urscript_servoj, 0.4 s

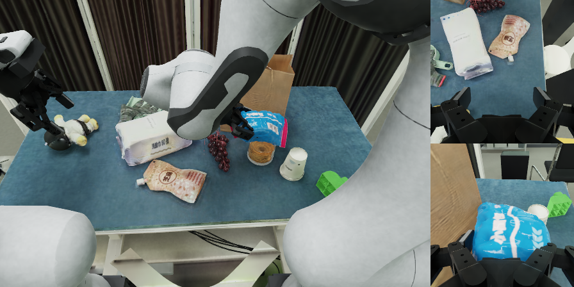R joints -1 15 39 -135 -59 100 110, 425 -151 158, 21 -81 -55, -97 -22 -4, 77. L joints -1 -29 25 -154 -16 118 70, 343 311 247, 4 -46 -89, -100 -8 0, 85. Camera -132 -22 692, 67 -3 -75, -2 -100 2
servoj([-0.0200, 0.2536, 0.6770, -2.3526, -1.0356, 1.7501, 1.9137]) # right
rq_move(25) # right
servoj([-0.0097, -0.5012, 0.4432, -2.6830, -0.2843, 2.0653, 1.2238]) # left
rq_move(0) # left

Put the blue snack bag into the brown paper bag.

servoj([0.0539, 0.2989, 0.6989, -2.1745, -0.9047, 1.6200, 1.9595]) # right
rq_move(26) # right
servoj([-0.0253, -0.4641, 0.4894, -2.6660, -0.3186, 2.0558, 1.2758]) # left
